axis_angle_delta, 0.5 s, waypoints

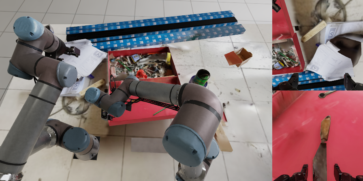R 237 142 79, 20 -32 -93, -74 -67 7, 54. L 371 388 410, 46 2 -89, -1 100 2, 88. Camera -168 24 1023, 50 2 -87, 5 -100 1

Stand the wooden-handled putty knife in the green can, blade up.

right position: 0.3 -0.1 -0.6; gripper: 4.3
